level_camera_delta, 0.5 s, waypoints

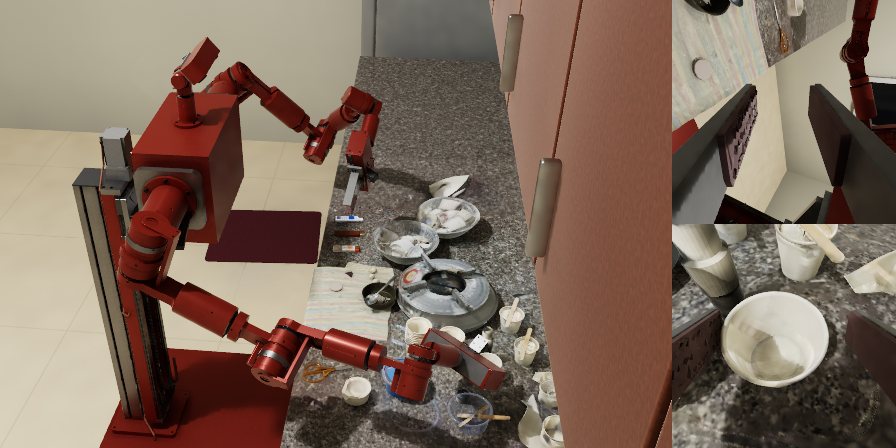R 333 1209 1234, 58 62 53, 67 0 -74, 74. L 31 1061 1633, -24 44 -87, -13 -90 -42, 30. Camera 1254, 0 56 83, 100 0 0

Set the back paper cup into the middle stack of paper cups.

R501500501500500500479 L500500500500500500500
